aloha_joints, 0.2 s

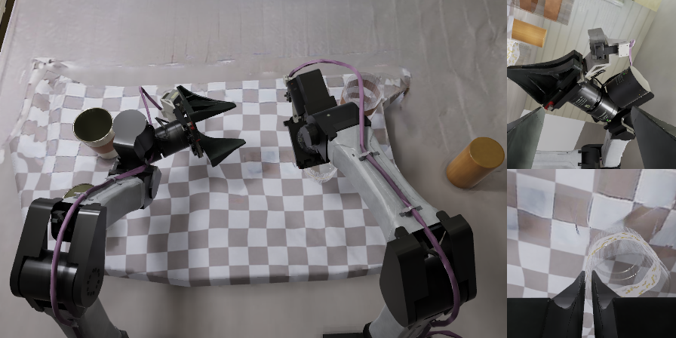R joints 18 102 84 -50 2 6, 367 -135 62, 37 8 -93, 19 -98 -1, 6. L joints -11 110 55 55 55 -112, 407 10 156, 41 -91 0, 35 15 92, 87. Camera 7 -23 855, 40 0 -92, -5 -100 -2
[-0.191, 1.925, 0.962, 0.955, 0.958, -1.957, 1.00, 0.314, 1.783, 1.462, -0.869, 0.037, 0.112, 0.07]

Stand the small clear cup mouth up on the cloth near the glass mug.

[-0.191, 1.925, 0.962, 0.955, 0.958, -1.957, 1.00, 0.316, 1.801, 1.419, -0.854, 0.040, 0.095, 0.00]
